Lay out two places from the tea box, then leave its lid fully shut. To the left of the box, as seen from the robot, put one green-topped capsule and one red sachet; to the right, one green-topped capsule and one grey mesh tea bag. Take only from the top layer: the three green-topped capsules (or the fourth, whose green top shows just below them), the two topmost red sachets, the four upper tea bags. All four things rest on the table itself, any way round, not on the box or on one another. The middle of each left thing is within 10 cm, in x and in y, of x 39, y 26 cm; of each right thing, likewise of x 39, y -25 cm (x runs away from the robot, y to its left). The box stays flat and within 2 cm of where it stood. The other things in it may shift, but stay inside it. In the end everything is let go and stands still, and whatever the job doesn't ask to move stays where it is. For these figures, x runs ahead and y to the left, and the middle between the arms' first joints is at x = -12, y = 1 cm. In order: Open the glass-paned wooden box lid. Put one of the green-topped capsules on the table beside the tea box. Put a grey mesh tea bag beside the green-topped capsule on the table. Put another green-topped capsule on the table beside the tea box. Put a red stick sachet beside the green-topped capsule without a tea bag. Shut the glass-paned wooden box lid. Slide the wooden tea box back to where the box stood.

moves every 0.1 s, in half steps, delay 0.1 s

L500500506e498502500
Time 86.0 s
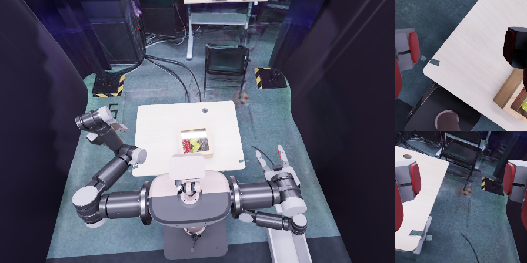C562 R603785371494536593596476516104e560779285 L384782391498595532572479566105e413736349

R502496502 L495498522504502502500e494508500
R502496502 L495498542510508507500e490518499
R502498502 L500500560513514509500e486528499
R502498502 L511504569513518509500e482532497
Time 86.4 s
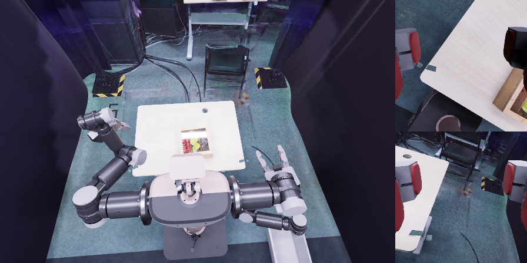C562 R603785370494536593596476515106e560779285 L386782398498593536577478560106e412739349

R502498502 L529508576513522509500e478536495
L551514576512528507500e476540492
L576526565510534503500e475544490
L601536551508536499500e475548486
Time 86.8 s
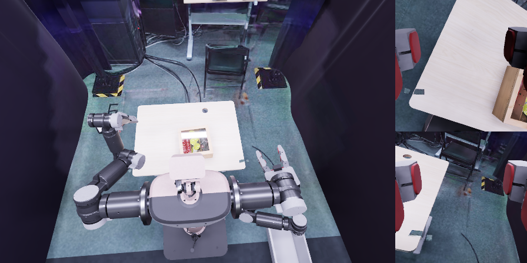C562 R603785370494536593596476515106e560779285 L395784413502589545588477541106e407747348

L621550526502538496500e475548484
L636564497496540494500e477546482
L642572469491538489500e479544481
L640576445487536487500e479542479
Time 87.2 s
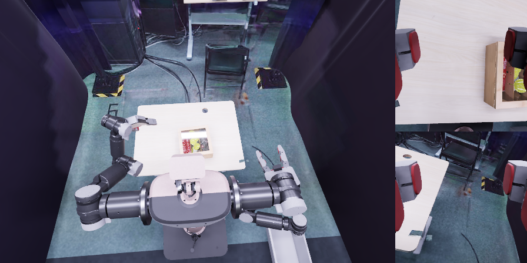C562 R603785370494536593596476515106e560779285 L423795417520588542595473513106e403756344

L631574425485534489500e481538479
L612566415483528489500e483532481
L586552419483522491500e487524485
L560538436486514493500e491516489
